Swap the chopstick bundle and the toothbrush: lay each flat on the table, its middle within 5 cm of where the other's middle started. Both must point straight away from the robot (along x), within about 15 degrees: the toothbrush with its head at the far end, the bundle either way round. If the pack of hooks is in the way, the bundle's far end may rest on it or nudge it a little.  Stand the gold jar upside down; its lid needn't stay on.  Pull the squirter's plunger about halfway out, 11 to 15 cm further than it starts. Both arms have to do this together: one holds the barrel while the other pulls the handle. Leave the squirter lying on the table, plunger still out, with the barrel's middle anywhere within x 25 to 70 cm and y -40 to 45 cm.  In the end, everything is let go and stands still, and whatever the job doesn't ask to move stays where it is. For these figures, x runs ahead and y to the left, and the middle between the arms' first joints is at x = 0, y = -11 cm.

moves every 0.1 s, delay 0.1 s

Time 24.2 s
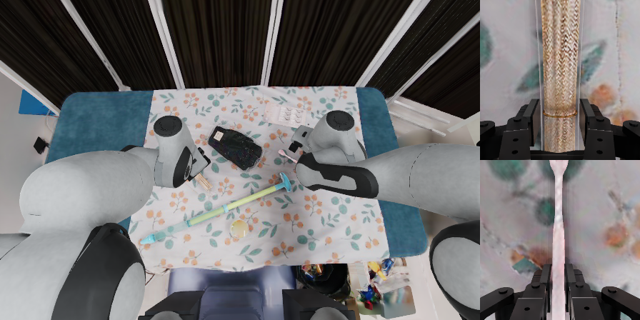C569 R562713323500600500556500583010e580571240 L455714317500600500429500430025e446569236

R500501500500500500490 L500500499500500500475
R500501500500500500490 L500500500500500500475
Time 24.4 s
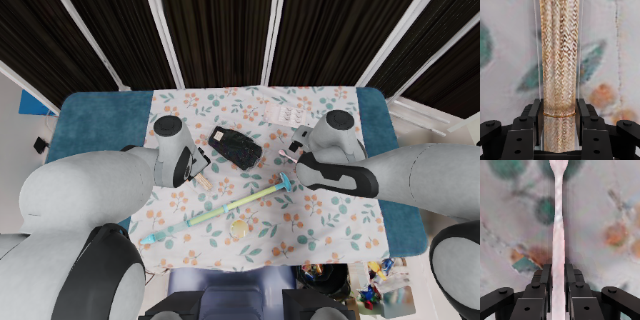C569 R562713323500600500556500583010e580571240 L455714317500600500429500430025e446569236

R500494500 L500490500500500500475
R500488500 L500480500
R500474500 L502461499
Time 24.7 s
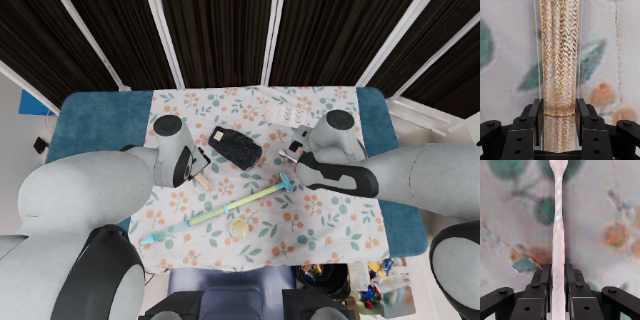C569 R562712323500600500556500583010e580570239 L455710317500600500429500430025e446567234

R500464499 L506451499500501500490
R505459496500501500490 L520454500500504500490
